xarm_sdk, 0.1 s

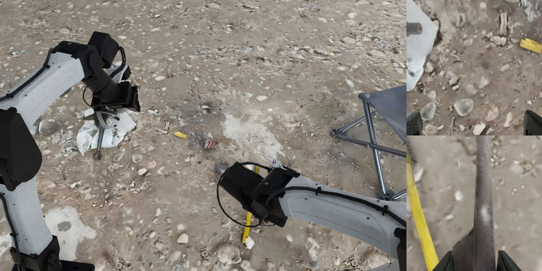R 213 -183 80, 45 -22 -87, -39 -92 3, 29. L 422 239 165, 27 -20 -94, 2 -98 22, 71. Camera -132 -50 787, 61 7 -79, 11 -99 0
right.set_servo_cartesian([213.1, -182.7, 80.5, 177.7, -29.9, -21.7])
right.set_gripper_position(255)
left.set_servo_cartesian([422.2, 239.4, 164.5, 167.1, -14.7, 4.6])
left.set_gripper_position(615)

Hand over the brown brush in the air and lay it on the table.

right.set_servo_cartesian([225.6, -144.2, 97.6, 180.6, -35.5, -20.1])
right.set_gripper_position(0)
left.set_servo_cartesian([402.0, 211.9, 172.4, 169.4, -14.9, 5.3])
left.set_gripper_position(607)
